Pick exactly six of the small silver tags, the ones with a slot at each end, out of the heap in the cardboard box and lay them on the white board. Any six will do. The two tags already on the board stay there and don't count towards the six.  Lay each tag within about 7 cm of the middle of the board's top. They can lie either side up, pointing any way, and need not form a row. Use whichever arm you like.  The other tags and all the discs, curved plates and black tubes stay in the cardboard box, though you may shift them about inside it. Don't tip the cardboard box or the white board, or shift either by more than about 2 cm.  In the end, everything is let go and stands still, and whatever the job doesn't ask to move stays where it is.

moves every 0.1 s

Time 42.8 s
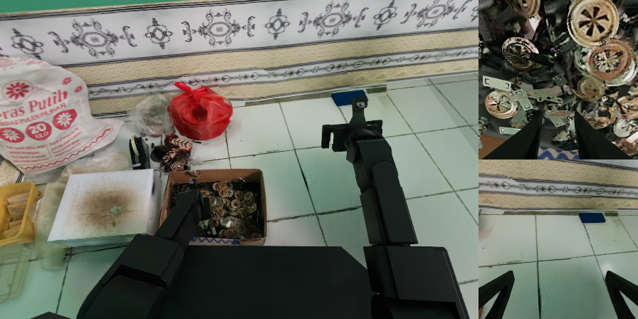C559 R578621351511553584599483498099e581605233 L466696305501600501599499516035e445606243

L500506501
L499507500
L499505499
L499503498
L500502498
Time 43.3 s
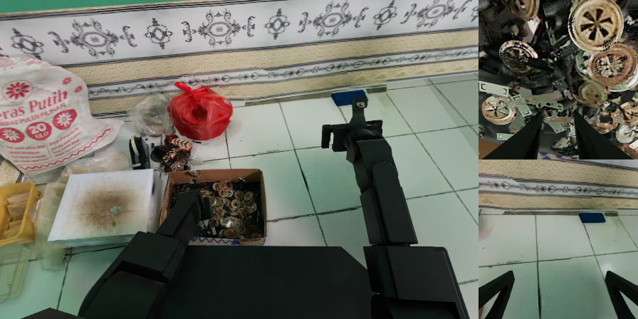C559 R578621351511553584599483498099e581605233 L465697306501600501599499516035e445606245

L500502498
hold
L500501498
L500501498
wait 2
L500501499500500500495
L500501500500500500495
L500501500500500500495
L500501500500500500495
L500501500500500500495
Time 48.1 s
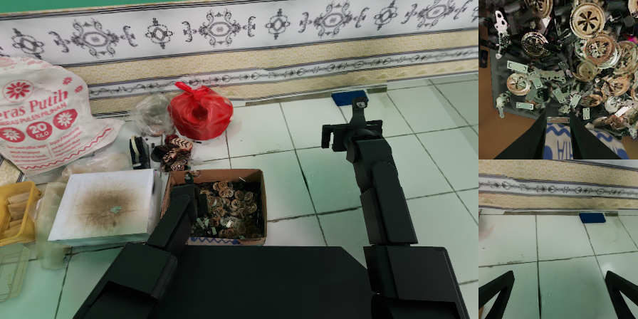C559 R578621351511553584599483498099e581605233 L464684304501600498599500517024e441607237

L483464510503499499500
L475470510
L472477509
L468485507
L468488506
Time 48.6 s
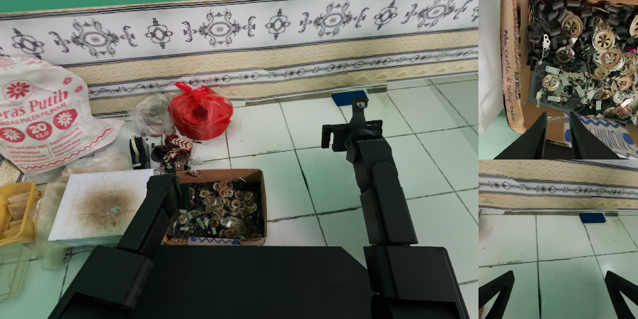C559 R578621351511553584599483498099e581605233 L451672308500600500599500516024e431605235

L467492506500497499500
L466493507501497499500
L466495507
L464496508
L463499508500497500500e477490508
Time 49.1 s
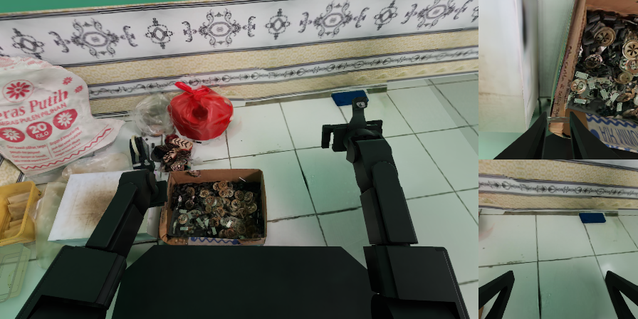C559 R578621351511553584599483498099e581605233 L435669309501600501598499517024e421601234

L462501509500496500500e477489511
L461501509
L465502507
L465503507499496499500
L461502508499496499500
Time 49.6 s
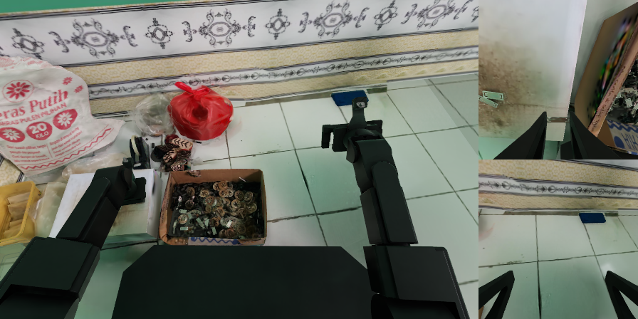C559 R578621351511553584599483498099e581605233 L418669312500600500598500518024e412596238

L461501509500496499500
L461501508500496500500
L462502506499496499500
L463503507499496498500
L461502507500496499500
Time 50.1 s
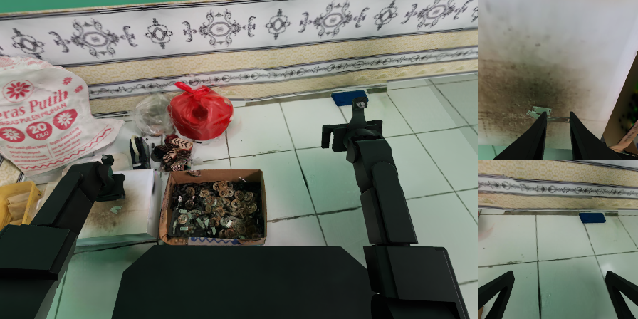C559 R578621351511553584599483498099e581605233 L401669315500600501598500519024e405591243

L461502507500495499500
L463504505499495499500
L465504505499496499500
L477503503500496498500
L481505501499496498500
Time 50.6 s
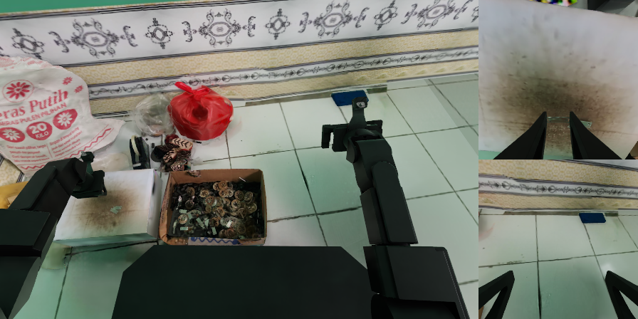C559 R578621351511553584599483498099e581605233 L386670318499600501598501521024e400585249

L485508502499497498500
L483506504500497499500
L485504503
L490505499499497499500
L495507499
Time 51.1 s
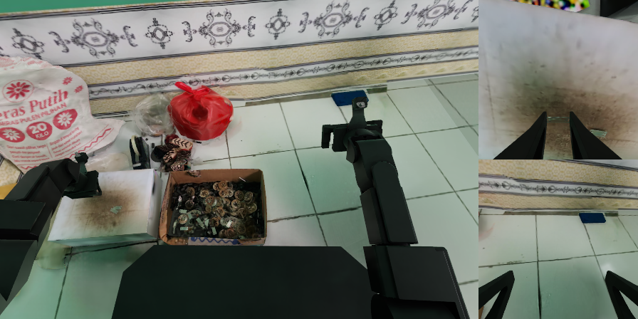C559 R578621351511553584599483498099e581605233 L380672319500600501597500523024e399582254

L498508501
L500509501
L502507501
L503508500
L504510502
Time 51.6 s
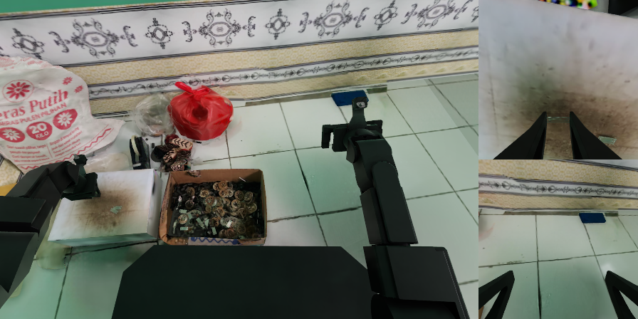C559 R578621351511553584599483498099e581605233 L378675318499600501597500523024e399581257

L505508503
L506505502
L505503502
L505503502
L505503502
L505503502
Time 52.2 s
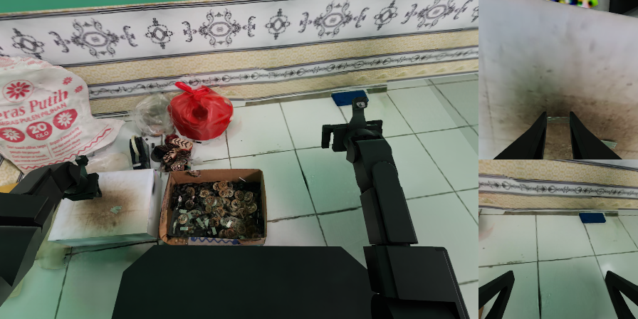C559 R578621351511553584599483498099e581605233 L379676319500600501597500524024e400581259

L504502502
L502501502
hold
hold
hold
hold
